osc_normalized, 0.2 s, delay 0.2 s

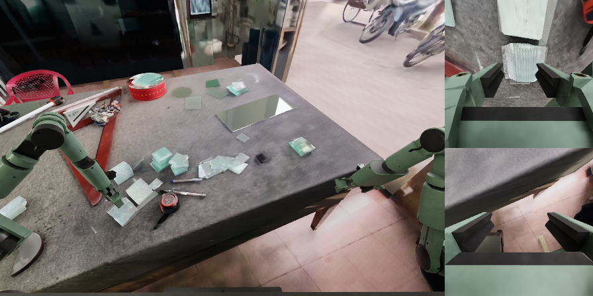R 496 -458 83, 26 0 -97, -2 -100 0, 75. L 472 392 56, -9 -13 -99, -54 -83 16, 51. Base. Camera 106 0 679, 71 0 -70, 0 -100 0

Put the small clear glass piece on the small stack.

[0.000, 0.000, 0.000, 0.000, 0.000, 0.000, -1.00, -0.009, -0.008, -0.045, -0.001, -0.002, -0.004, -0.40, 0.000, 0.000, 0.000]
